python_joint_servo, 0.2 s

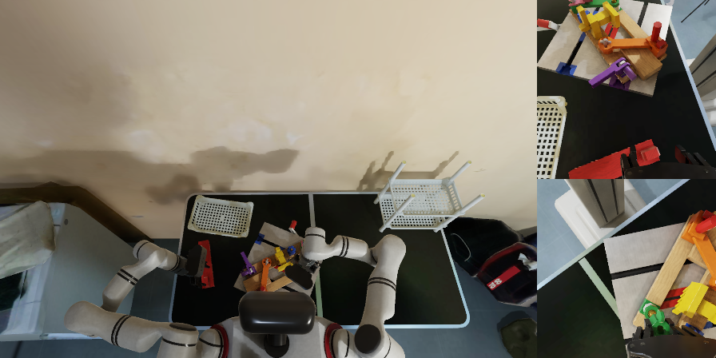R joints 67 86 -125 -103 -103 -99 -244, 268 -112 166, 0 0 -100, 56 83 0, 24. L joints -15 -58 107 105 85 78 251, 242 266 151, 1 -33 -94, -99 12 -5, 59. Camera -12 21 1329, 50 0 -87, 0 -100 0
right.servo_j([1.167, 1.505, -2.189, -1.792, -1.795, -1.734, -4.262])
right.gripper.move(0.024)
left.servo_j([-0.261, -1.005, 1.864, 1.836, 1.488, 1.354, 4.377])
left.gripper.move(0.059)

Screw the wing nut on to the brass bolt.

right.servo_j([1.175, 1.523, -2.225, -1.835, -1.847, -1.736, -4.202])
right.gripper.move(0.000)
